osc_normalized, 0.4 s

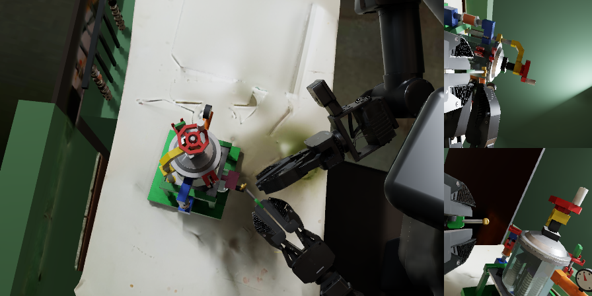R 277 -22 202, 73 67 -15, 20 -41 -89, 18. L 264 23 190, 84 -53 10, -54 -80 26, 5. Camera 304 198 1105, 8 -29 -96, -97 -26 0

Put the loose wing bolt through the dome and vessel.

[-0.127, -0.120, 0.024, 0.000, 0.000, 0.000, 0.55, -0.088, 0.310, 0.038, 0.235, 0.066, -0.120, 1.00]
